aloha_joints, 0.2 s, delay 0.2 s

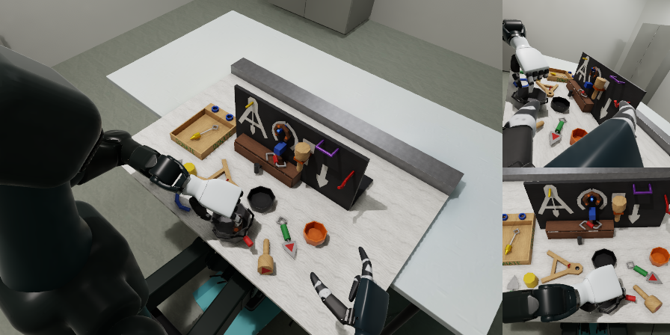R joints 1 -52 -23 -13 23 -3 27, 382 -349 257, 48 88 -5, 83 -43 36, 95, tips -2 28 199, 4 137 199, -12 80 139, -35 88 135, -57 99 133. L joints -57 26 -59 -28 45 0 -48, 349 -40 99, 3 -9 -100, 47 -88 9, 45, tips -17 74 181, -7 170 173, 5 111 123, 28 117 119, 51 127 115. Camera 28 -422 942, 47 43 -77, 67 -74 0
[-0.997, 0.457, -1.029, -0.481, 0.788, -0.003, -0.837, 0.46, -0.017, 0.074, 0.181, -0.007, 0.170, 0.173, 0.005, 0.111, 0.123, 0.028, 0.117, 0.119, 0.051, 0.127, 0.115, 0.019, -0.911, -0.398, -0.227, 0.402, -0.046, 0.465, 1.00, -0.002, 0.028, 0.199, 0.004, 0.137, 0.199, -0.012, 0.080, 0.139, -0.035, 0.088, 0.135, -0.057, 0.099, 0.133]

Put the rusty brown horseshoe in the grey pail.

[-1.052, 0.543, -1.014, -0.447, 0.950, -0.169, -0.661, 0.65, -0.017, 0.070, 0.179, -0.008, 0.173, 0.173, 0.005, 0.111, 0.123, 0.028, 0.117, 0.119, 0.051, 0.127, 0.115, 0.019, -0.911, -0.398, -0.227, 0.402, -0.046, 0.465, 1.00, -0.002, 0.028, 0.199, 0.004, 0.137, 0.199, -0.012, 0.080, 0.139, -0.035, 0.088, 0.135, -0.057, 0.099, 0.133]
